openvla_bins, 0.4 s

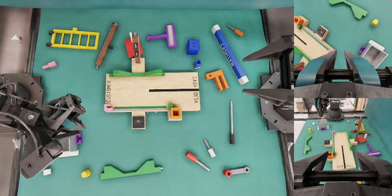R 229 -52 448, -92 0 38, 8 -98 21, 62. L -174 82 509, 44 35 83, -77 62 15, 16. Camera 673, 0 -22 -98

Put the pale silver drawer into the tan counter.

128 128 128 128 128 128 253 101 144 152 163 90 192 64
